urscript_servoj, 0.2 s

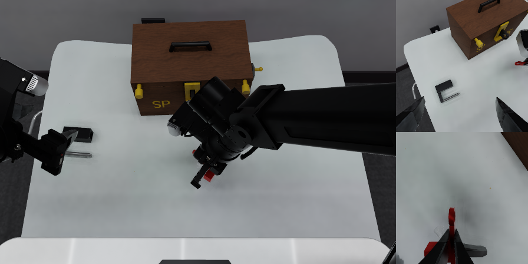R joints 46 106 57 -24 -7 -6, 242 -29 58, 9 29 -95, 79 -60 -10, 5. L joints -5 47 37 -35 17 17, 253 222 221, 60 -37 -71, -52 -86 0, 87. Camera 5 2 691, 43 -2 -90, -5 -100 0
servoj([0.8035, 1.8430, 0.9966, -0.4248, -0.1137, -0.1075]) # right
rq_move(240) # right
servoj([-0.0933, 0.8270, 0.6516, -0.6043, 0.2919, 0.3008]) # left
rq_move(2) # left

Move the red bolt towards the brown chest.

servoj([0.8247, 1.9083, 1.0558, -0.4113, -0.0966, -0.1094]) # right
rq_move(255) # right
rq_move(0) # left
